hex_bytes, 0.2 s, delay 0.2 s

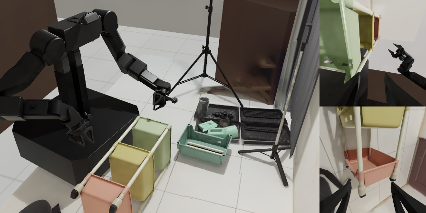R -339 966 1111, 48 85 -21, 79 -53 -32, 64. L -29 1033 1511, -41 18 -90, -6 -98 -17, 40. Base. Camera 1403, 0 56 83, 100 0 0

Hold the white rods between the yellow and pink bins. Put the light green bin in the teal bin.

7F27D88417FF7EA8005C88017AC80E8038007EE99A800800800
